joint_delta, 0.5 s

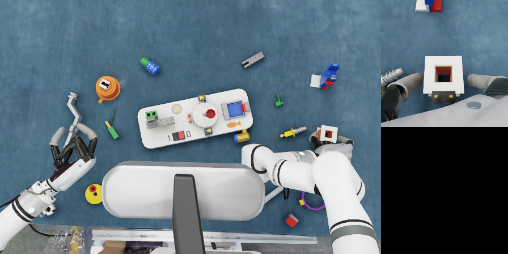R joints 68 -116 17 -60 51 103 7, 343 -336 30, 70 -11 -71, -15 -99 0, 57, tips -3 84 136, -15 132 153, -14 79 81, -30 80 71, -46 83 61. L joints -16 -74 8 -72 122 92 99, 331 316 220, 94 21 -27, 21 -98 -2, 29, tips 0 90 125, 20 118 147, 18 80 82, 34 81 71, 54 79 71. Camera 199 41 1120, 15 0 -99, 1 -100 0

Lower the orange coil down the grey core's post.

R501499500504499498497457t501506494i499491499 L500500500500500500500506t500501499i500500500
